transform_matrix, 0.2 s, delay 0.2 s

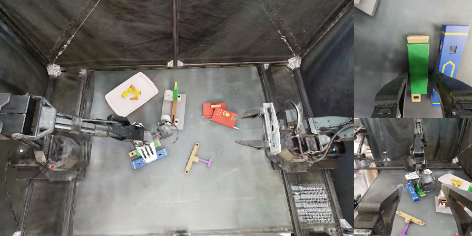R 9 -173 280, 2 100 -7, 100 -2 2, 62. L 17 139 20, 2 -1 -100, -90 -43 -1, 39. Camera -171 24 869, 35 -2 -94, -4 -100 1
right matrix: -0.018 1.000 0.017 0.009 0.067 -0.016 0.998 -0.173 0.998 0.019 -0.067 0.280; gripper: 0.062
left matrix: 0.426 -0.904 0.018 0.017 -0.905 -0.426 -0.010 0.139 0.016 -0.012 -1.000 0.020; gripper: 0.039

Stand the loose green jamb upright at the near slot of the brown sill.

right matrix: -0.018 1.000 0.017 0.009 0.067 -0.016 0.998 -0.173 0.998 0.019 -0.066 0.280
left matrix: 0.426 -0.905 0.019 0.017 -0.905 -0.426 -0.008 0.140 0.015 -0.014 -1.000 0.020; gripper: 0.000
